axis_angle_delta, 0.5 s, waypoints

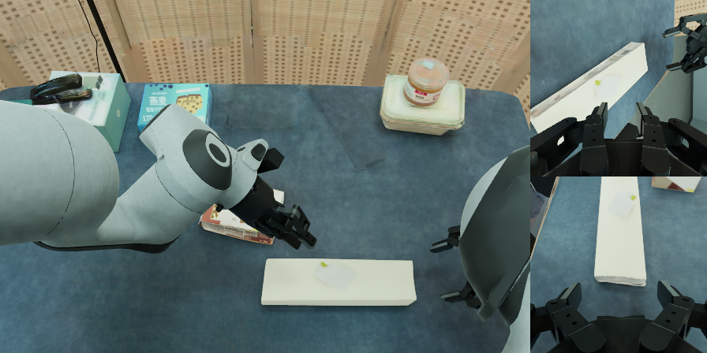R 330 -410 85, 0 67 -75, 100 0 0, 85. L 373 -145 149, -31 -68 -67, -29 -60 75, 33. Camera 77 -79 860, 52 -1 -86, -1 -100 0

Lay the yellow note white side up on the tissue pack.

done
